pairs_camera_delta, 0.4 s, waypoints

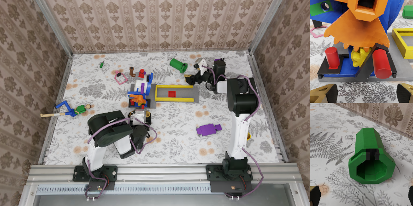R 206 -181 1117, -70 -38 61, 66 -67 35, 87. L -74 52 1006, 4 -77 64, 100 2 -4, 59. Camera 948, -3 -49 -87

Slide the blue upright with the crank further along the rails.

R: grip=+1 | L: position x=+2 y=-17 z=+14 rotation rx=+0.0 ry=-0.3 rz=-0.4 grip=+1
